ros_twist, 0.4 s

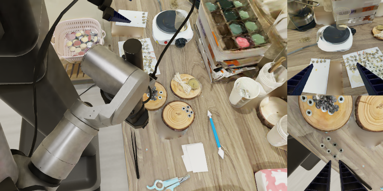R 205 -165 33, 10 10 -99, 70 -71 0, 19. L 248 219 113, 82 -13 -56, -17 -99 -2, 103. Camera 201 -418 682, 7 46 -88, 99 -15 0

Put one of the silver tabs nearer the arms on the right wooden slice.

right_twist: {linear: {x: 0.000, y: 0.001, z: -0.010}, angular: {x: 0.00, y: 0.00, z: 0.00}}
right_gripper: {position: 0.019}
left_twist: {linear: {x: 0.000, y: 0.000, z: 0.000}, angular: {x: 0.00, y: 0.00, z: 0.00}}
left_gripper: {position: 0.103}
